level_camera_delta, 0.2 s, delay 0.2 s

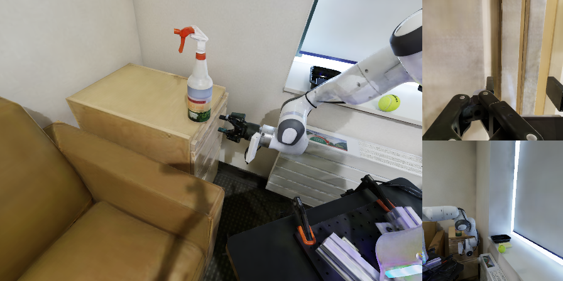R 79 546 679, -94 1 35, -1 -100 1, 64. Camera 482, 5 69 72, 100 -7 0

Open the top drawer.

R500499500500501501501
